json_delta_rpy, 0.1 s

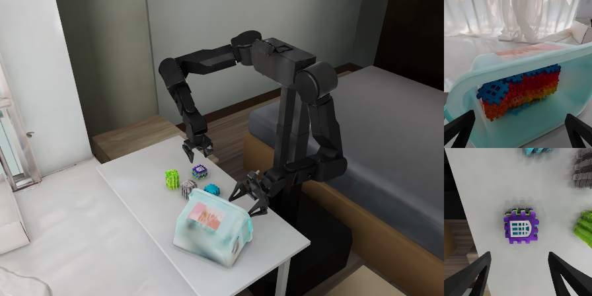R 348 -93 92, -1 -1 -100, 100 0 -1, 69. L 414 296 139, 94 -1 -33, -2 -100 -2, 99. Camera 1037 1097 1081, -47 -68 -56, -83 56 0

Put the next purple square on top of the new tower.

{"right": {"position": {"x": 1.8, "y": -6.3, "z": 7.6}, "rotation": {"roll": 0.0, "pitch": -0.2, "yaw": -0.1}}}
